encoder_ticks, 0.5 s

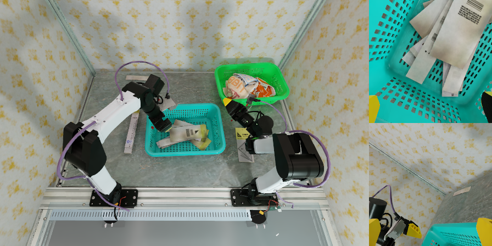R joints 1 92 22 84 -40 65, 360 -186 213, 72 67 18, 48 -30 -82, 93. L joints -25 99 86 -63 10 27, 313 104 144, 12 -25 -96, -83 -55 4, 92. Camera -112 3 855, 50 -1 -87, 0 -100 0
2064,3089,2296,2998,1592,2791,93,1766,3178,3029,1329,2158,2350,92

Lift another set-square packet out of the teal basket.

2064,3089,2296,2998,1592,2791,93,1654,3295,3212,1246,2148,2419,93
